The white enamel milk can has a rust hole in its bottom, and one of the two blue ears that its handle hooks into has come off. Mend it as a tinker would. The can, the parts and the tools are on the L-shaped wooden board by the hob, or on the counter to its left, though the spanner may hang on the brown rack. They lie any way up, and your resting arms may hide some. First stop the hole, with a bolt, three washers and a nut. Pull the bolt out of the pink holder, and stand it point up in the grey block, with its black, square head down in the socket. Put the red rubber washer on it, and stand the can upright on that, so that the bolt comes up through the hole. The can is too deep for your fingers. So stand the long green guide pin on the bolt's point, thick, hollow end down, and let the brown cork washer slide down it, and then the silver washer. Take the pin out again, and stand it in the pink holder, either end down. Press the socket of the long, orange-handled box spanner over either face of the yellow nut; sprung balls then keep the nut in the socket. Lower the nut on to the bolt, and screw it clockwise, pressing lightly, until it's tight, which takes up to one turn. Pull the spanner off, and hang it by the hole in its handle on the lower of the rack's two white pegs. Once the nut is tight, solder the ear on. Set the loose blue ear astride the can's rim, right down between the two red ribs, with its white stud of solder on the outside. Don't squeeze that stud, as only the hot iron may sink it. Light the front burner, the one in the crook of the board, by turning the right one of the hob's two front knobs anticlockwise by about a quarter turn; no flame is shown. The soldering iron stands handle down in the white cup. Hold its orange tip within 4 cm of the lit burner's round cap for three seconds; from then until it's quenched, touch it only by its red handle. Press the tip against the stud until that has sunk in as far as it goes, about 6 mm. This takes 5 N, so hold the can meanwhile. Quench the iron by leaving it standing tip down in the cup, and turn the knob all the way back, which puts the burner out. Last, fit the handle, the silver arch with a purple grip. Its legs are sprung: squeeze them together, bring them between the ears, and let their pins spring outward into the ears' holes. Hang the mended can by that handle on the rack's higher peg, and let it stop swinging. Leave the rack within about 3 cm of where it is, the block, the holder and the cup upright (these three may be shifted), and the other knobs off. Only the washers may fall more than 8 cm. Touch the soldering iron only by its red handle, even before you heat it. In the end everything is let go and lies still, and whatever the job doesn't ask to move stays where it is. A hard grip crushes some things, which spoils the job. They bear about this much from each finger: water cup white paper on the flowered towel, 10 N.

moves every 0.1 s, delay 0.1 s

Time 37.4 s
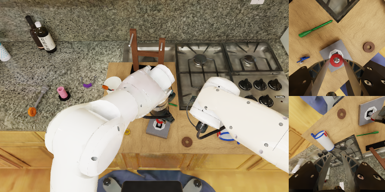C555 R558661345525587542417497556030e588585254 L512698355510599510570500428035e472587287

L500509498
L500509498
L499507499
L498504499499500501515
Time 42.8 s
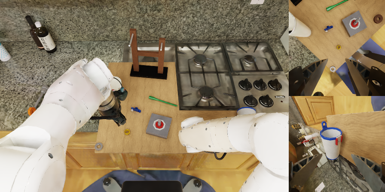C555 R590695346569562537430571513084e564584284 L469680345510599509569499428049e454576266

R510500499
R509500500
R507500499
R507499499
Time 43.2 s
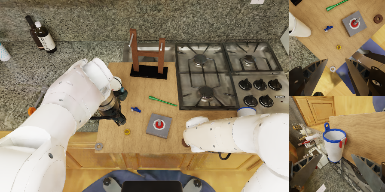C555 R594695345570561536431571513084e566584283 L469680345510599509569499428049e454576266

R506499499
R506500499500501500500
R506500499
R503500500
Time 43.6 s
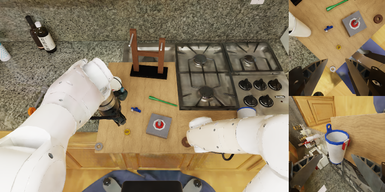C555 R597695345571561536431571514084e567584282 L469680345510599509569499428049e454576266

hold
hold
hold
R508507505
R515514509
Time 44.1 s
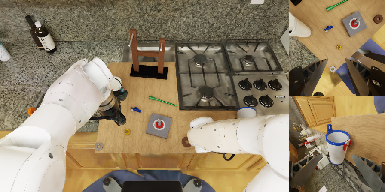C555 R598696346570561536431571514084e568585283 L469680345510599509569499428049e454576266

R513513505
R510511504500501501500
R511510505
R508508504
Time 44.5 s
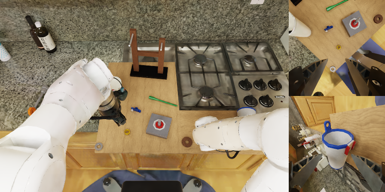C555 R603701348570562536431571514084e569587287 L469680345510599509569499428049e454576266

R506507503
R507506503
R507506502
R504504502
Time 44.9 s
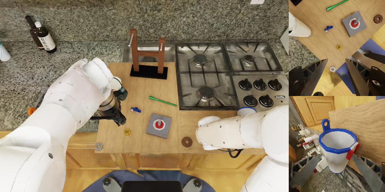C555 R605703349570562536431571514084e571589288 L469680345510599509569499428049e454576266

R503504502
R504504502
R505505502
R505505502
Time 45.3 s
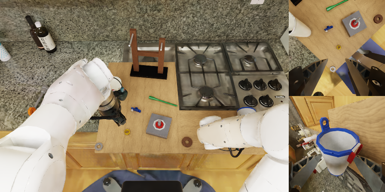C555 R607704350570562536431571514084e571590290 L469680345510599509569499428049e454576266

R504504502
R502502501500500500460
R501501500500500500460
R501500500500500500460
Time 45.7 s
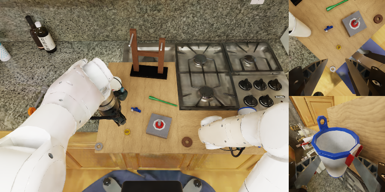C555 R608705351570562536431571514075e572590290 L469680345510599509569499428049e454576266

R501500500501500500460
R500500500501500500460
hold
hold
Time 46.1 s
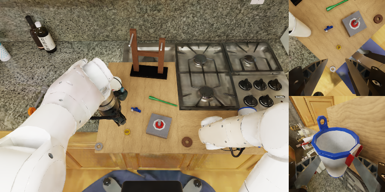C555 R608705351570562536431571515075e572589288 L469680345510599509569499428049e454576266

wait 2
R500483500
R500466500
R492465503501506505490
R484474503501511510490
R478483506503512513490
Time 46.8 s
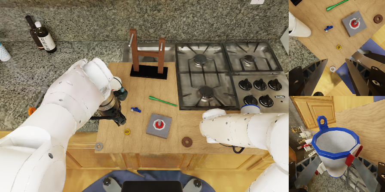C555 R605695350568567529427566519075e572585282 L469680345510599509569499428049e454576266

R478489505503513514490
R478492504502514514490
R478492505501514514490
R477492505501513514490
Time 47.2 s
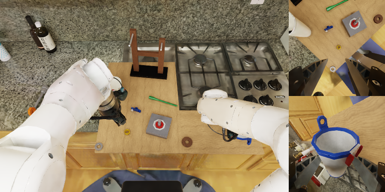C555 R595692350558579517421550535075e573584279 L469680345510599509569499428049e454576266

R477492504502513514490
R477493503502514514490
R477492504501514514490
R477492504501514514490
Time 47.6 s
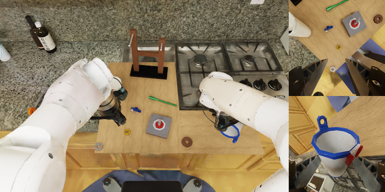C555 R586690350543590508422533552075e574584279 L469680345510599509569499428049e454576266

R477494503501514514490
R477494503501513514490
R477494503501514515490
R477494503501514515490
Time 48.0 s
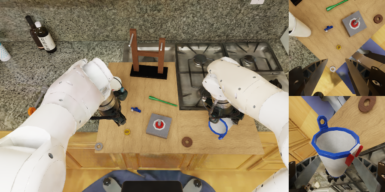C555 R576688351525597501429517568075e576585279 L469680345510599509569499428049e454576266

R477494503501514514490
R476494503501514514490
R476495502501513514490
R476495502501514515490
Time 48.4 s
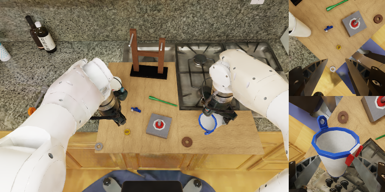C555 R566686351505600499442504581075e579587279 L469680345510599509569499428049e454576266

R476494502501514515490
R476493503501514515490
R476492503501514515490
R476492503501514515490
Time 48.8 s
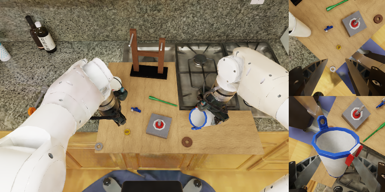C555 R556684351484599500460493592075e584589277 L469680345510599509569499428049e454576266

R475492503501514515490
R475493502501513514490
R476493502502514514490
R476493501501514515490
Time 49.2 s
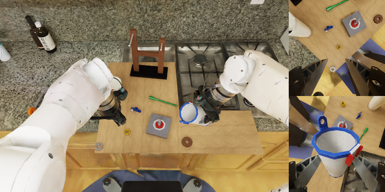C555 R546682352465594507482486597075e589591274 L469680345510599509569499428049e454576266

R476493501501514515490
R476493502501514515490
R476492501501513515490
R475492501501514515490
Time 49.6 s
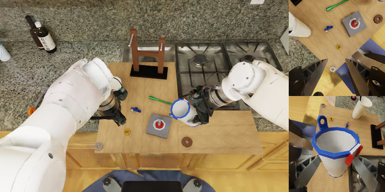C555 R536680353449584516505484599075e596594269 L469680345510599509569499428049e454576266

R475492501501514515490
R475492501501513515490
R476492501501514515490
R475492500501514515490
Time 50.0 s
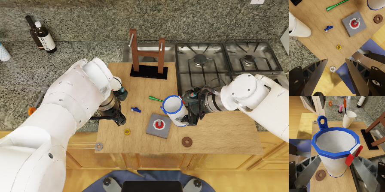C555 R527677354437572529529487595075e602598265 L469680345510599509569499428049e454576266

R475491500501513515490
R485494499500507509490
R487495499500506507490
R486494502501508508490
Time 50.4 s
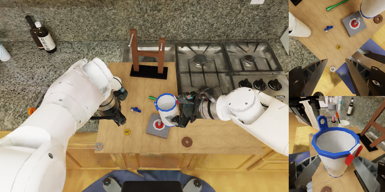C555 R519675354432563539543492590075e606603262 L469680345510599509569499428049e454576266

R485495500500508509490
R490495501500505507490
R492496500501504505490
R493496501501505504490
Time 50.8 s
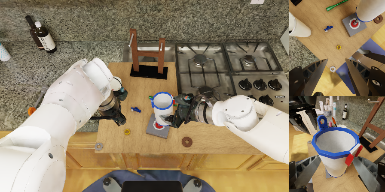C555 R515674354430556545552496586075e608605261 L469680345510599509569499428049e454576266

R492496500500504504490
R493495501501503505490
R492496501501503505490
R493498501500504504490
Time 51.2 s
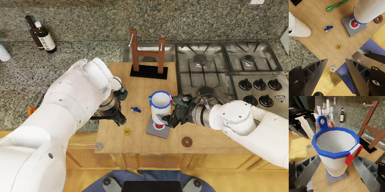C555 R512673354430552549556499583075e609607260 L469680345510599509569499428049e454576266

R496498501500502502490
R498498500
R499498501
R499498501
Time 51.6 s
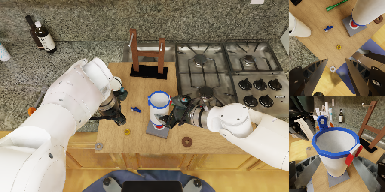C555 R511673354429551550558500582075e610608261 L469680345510599509569499428049e454576266

R500498501
R500498501
R500498501
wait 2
R502509501501499501490
R504520500500497501490
R504530498498498500490
R502526499
R501520498
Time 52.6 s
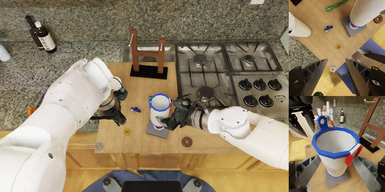C555 R512681355428549549556499583075e610609264 L469680345510599509569499428049e454576266

R500516498
R500514499
R500514498
R500512498
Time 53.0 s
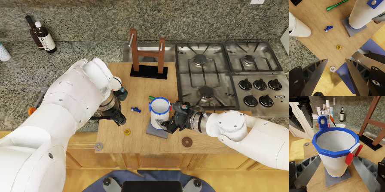C555 R512686355428549548556500583075e610611266 L469680345510599509569499428049e454576266

R500510498
R500509498
R500509499
R500509499
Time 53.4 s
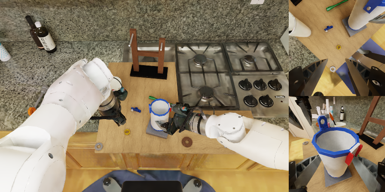C555 R512689355428549548556500583075e610611268 L469680345510599509569499428049e454576266

R500508499
R500505499500499500514
R500503499500499500511
R500502499499500500509
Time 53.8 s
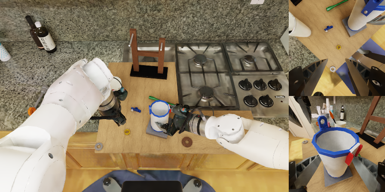C555 R512690355427549548555500583083e610612269 L469680345510599509569499428049e454576266

R500503498
R500503498
R500502498
R500502499
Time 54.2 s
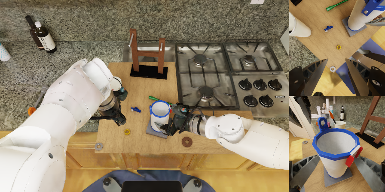C555 R512690355427549548555500583084e610612269 L469680345510599509569499428049e454576266

hold
hold
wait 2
R511492493
R522485486
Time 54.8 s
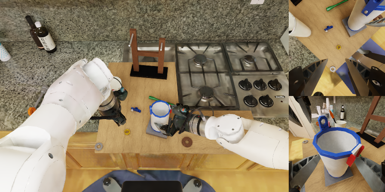C555 R514691353428551547555501583084e611612266 L469680345510599509569499428049e454576266

R514482492
R517476502502498500500
R528476503500497498500
R530484520500497496460
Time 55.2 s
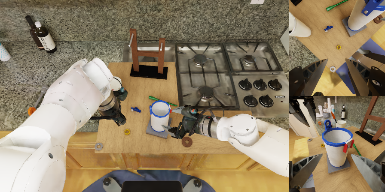C555 R523684350427552544553502585084e613612259 L469680345510599509569499428049e454576266

R523497529499495494460
R521509529497495494460
R520518527497496494476
R519520527497495494488
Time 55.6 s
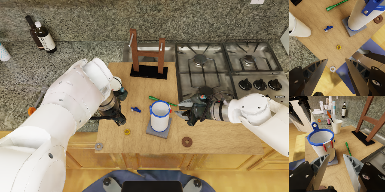C555 R531684362428557539547499588030e610610266 L469680345510599509569499428049e454576266

R519522525496495494500
R518525525497496494500
R515527522498496495500
R513525517498496495500
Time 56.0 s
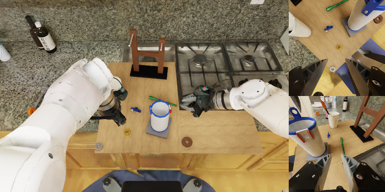C555 R538692371429563532540500591027e605609279 L469680345510599509569499428049e454576266

R509518512498497496500
R506514510499498497500
R505513508
R504513506499499499500
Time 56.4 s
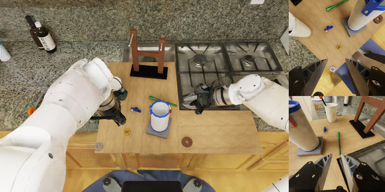C555 R541698376431567529538499593027e601611286 L469680345510599509569499428049e454576266

R503511504499498499500
R503508504
R503507504
R502506503500499499500
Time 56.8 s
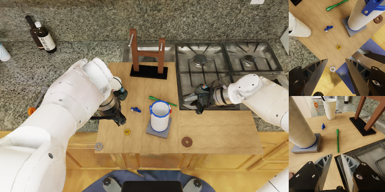C555 R542701378431567527537500593027e600613290 L469680345510599509569499428049e454576266

R501506503
R502506503499499499500
R502505501
R500502501
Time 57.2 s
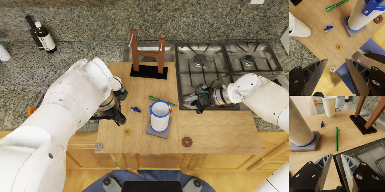C555 R543704379432569526536500593027e599614292 L469680345510599509569499428049e454576266

hold
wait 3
R491508503
R484516506
R486514503500499500500
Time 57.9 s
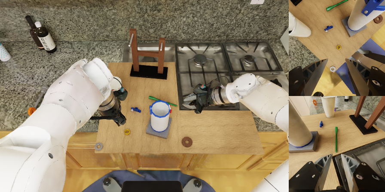C555 R540706380432568526536500593027e598615294 L469680345510599509569499428049e454576266

R489512503
R489511505
R492510502
R493508502
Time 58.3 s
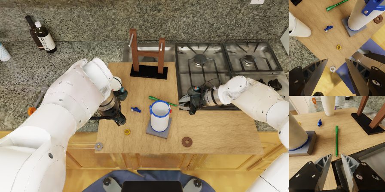C555 R536711381431568525535500594027e596617297 L469680345510599509569499428049e454576266

R493506503
R493506502
R497504501
R497503502
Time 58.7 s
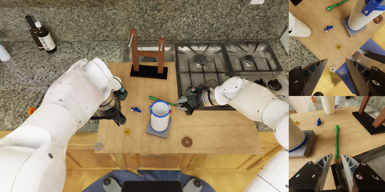C555 R533713382432568525535501594027e594618299 L469680345510599509569499428049e454576266

R496504502
R495505502
R495505502
R497503502
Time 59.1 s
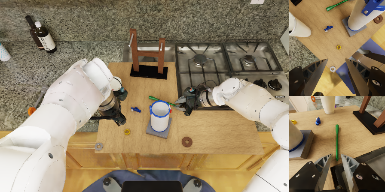C555 R532715383432568525535500594027e593619300 L469680345510599509569499428049e454576266

R499502501500499500492
R500501500500499500492
R500501500500500499485
R500501500500500499487
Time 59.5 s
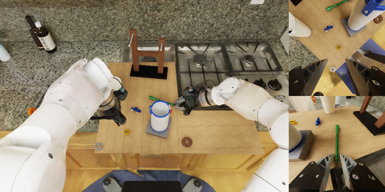C555 R531715383431568525534500594015e593619301 L469680345510599509569499428049e454576266

R501501500500500500490
R502501500500500500493
R501501500500500500494
R501501500500500500495
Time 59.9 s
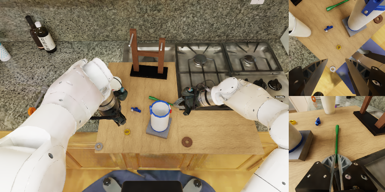C555 R531715383431568525534500594006e593618300 L469680345510599509569499428049e454576266

R501501500500500500495
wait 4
R501483499
R501466499
R499447496505498498494
R498440490508496496494
R497436487509496496494
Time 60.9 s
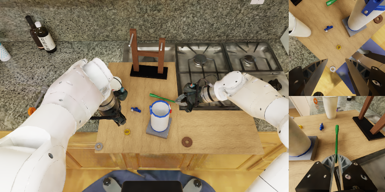C555 R532699380434571525532496595006e595611293 L469680345510599509569499428049e454576266

R497436486509495496494
R498437484510494495494
R498437484511494495494
R497438483512493494494
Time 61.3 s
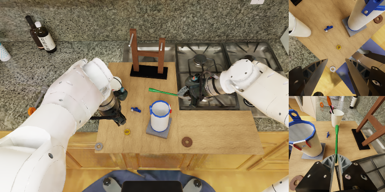C555 R532676374437572529524482595006e597600279 L469680345510599509569499428049e454576266

R497439482513492492494
R496444481514491490494
R495448481514491489494
R493454481514490488494
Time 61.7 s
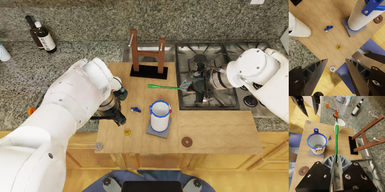C555 R531655366444575535509463592006e597594266 L469680345510599509569499428049e454576266

R493459482514490488494e499493475
R494466483514490488494e499495477
R494469484513490489494
R493474484512490488494
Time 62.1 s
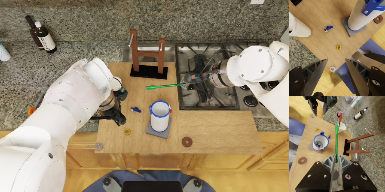C555 R530642360452577542488446584006e596591257 L469680345510599509569499428049e454576266

R492477485512489487494
R493483486512489486494
R493487487511490486494
R492491488511490486494
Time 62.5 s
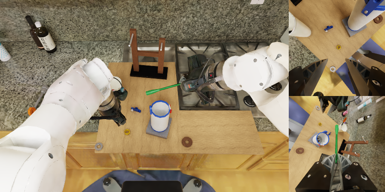C555 R528635355460578549466438571006e593589251 L469680345510599509569499428049e454576266

R492495489510490486494
R491497490510489485494
R491498491510489485494
R491500492509490485494
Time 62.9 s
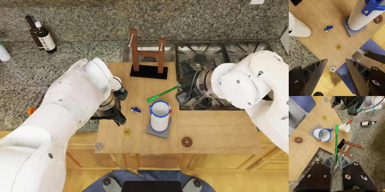C555 R525634352469578554443439555006e590587246 L469680345510599509569499428049e454576266

R491501493508490485494
R491502494508490484494
R491503495508490484494
R490504496507489483494
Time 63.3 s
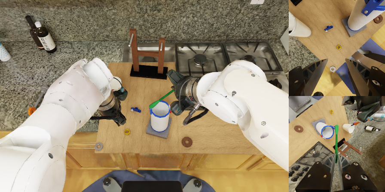C555 R522635350478577560424448539006e586584244 L469680345510599509569499428049e454576266

R490505497507490483494
R490506498506490483494
R491507498506490483494e487493501
R490506501506490483494
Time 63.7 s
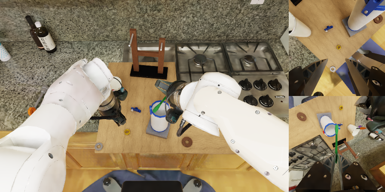C555 R519636350487575565409465523006e581581244 L469680345510599509569499428049e454576266

R489506501505490483494
R489504504504492484494
R491502506503494486494
R492501506502495489494
